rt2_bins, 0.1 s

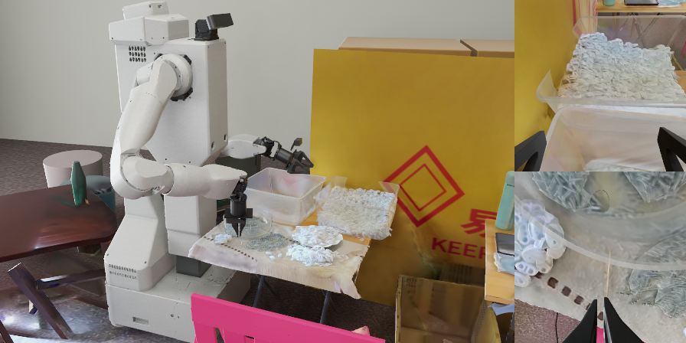R 284 -181 49, -3 7 -100, 95 32 0, 5. L 441 247 181, 93 1 -37, 0 -100 -1, 89. Camera 893 -1730 902, -31 89 -34, 94 33 0

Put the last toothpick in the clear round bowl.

0 128 130 124 126 127 126 196 128 128 128 128 128 128 2
